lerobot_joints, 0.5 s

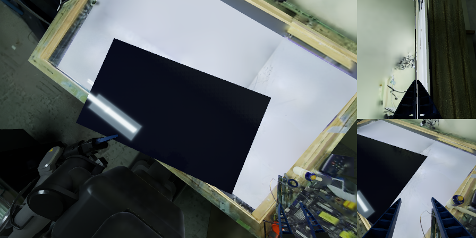R joints 32 -70 -65 -113 56 -77 49, 310 -374 196, 59 55 -59, 68 -73 -1, 57. L joints 71 25 16 -110 -24 -78 132, 83 278 27, 83 -55 -4, -6 -1 -100, 2. Camera 351 18 714, -5 10 -99, 58 -80 -11
{"right_j1.pos": 32.0, "right_j2.pos": -69.7, "right_j3.pos": -65.2, "right_j4.pos": -112.7, "right_j5.pos": 56.0, "right_j6.pos": -76.8, "right_j7.pos": 48.8, "right_grip.pos": 56, "left_j1.pos": 71.1, "left_j2.pos": 24.7, "left_j3.pos": 16.4, "left_j4.pos": -109.7, "left_j5.pos": -24.3, "left_j6.pos": -77.6, "left_j7.pos": 132.4, "left_grip.pos": 2}

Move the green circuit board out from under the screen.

{"right_j1.pos": 34.8, "right_j2.pos": -70.6, "right_j3.pos": -59.8, "right_j4.pos": -111.1, "right_j5.pos": 50.6, "right_j6.pos": -76.5, "right_j7.pos": 37.1, "right_grip.pos": 40, "left_j1.pos": 83.0, "left_j2.pos": 33.7, "left_j3.pos": 28.7, "left_j4.pos": -124.7, "left_j5.pos": -15.6, "left_j6.pos": -69.5, "left_j7.pos": 119.4, "left_grip.pos": 0}
